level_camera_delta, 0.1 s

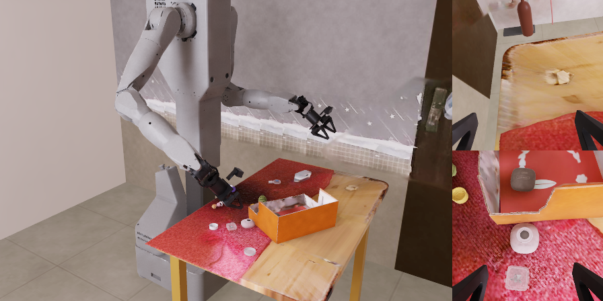R 38 763 1502, 62 75 24, 38 -2 -93, 78. L 515 656 2035, 69 61 -39, -57 14 -81, 89. Base. Head 0 66. Camera 884, 0 34 94, 100 0 0

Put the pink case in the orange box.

R501528506503500498501 L500500500500500500500 B500500500
